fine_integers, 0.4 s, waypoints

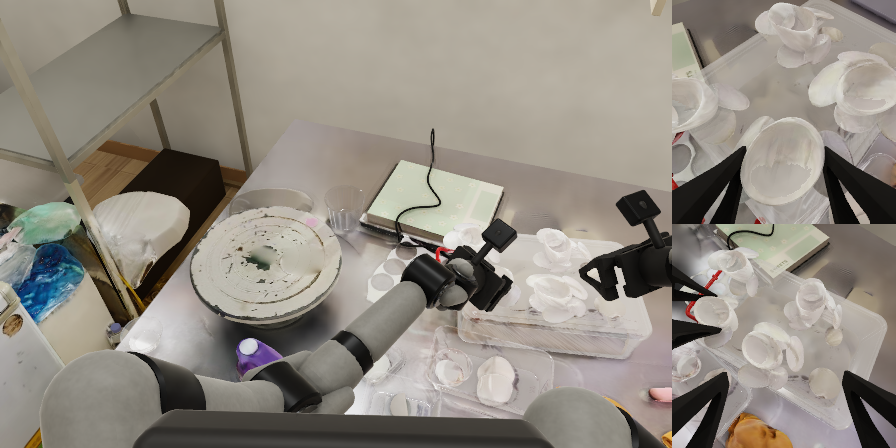R 487 -401 254, 64 29 -71, 42 -91 1, 90. L 541 -246 150, 49 -62 -61, -79 -61 0, 59. Camera -92 -7 906, 71 5 -70, 4 -100 -3
48697,-40100,25406,-27063,-5952,-11151,8985,54133,-24618,14982,22653,-11078,11099,5924

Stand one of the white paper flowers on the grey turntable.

48795,-40099,25589,-27053,-5990,-11192,8968,54105,-24681,16493,22739,-11159,11055,5491
